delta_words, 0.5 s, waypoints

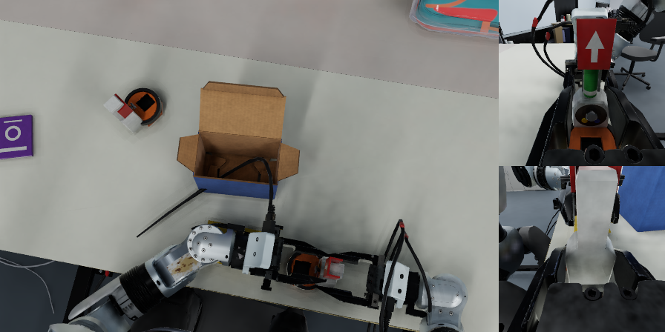R 119 859 52, -96 17 20, 21 2 98, 42. L 102 827 58, 98 2 -18, -18 0 -98, 30. Camera 899, 0 97 25, 100 0 0

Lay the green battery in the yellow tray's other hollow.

R right 1 down 4 near 3 tipnear 2 close 14 L right 3 up 2 near 1 tipaway 0 close 23
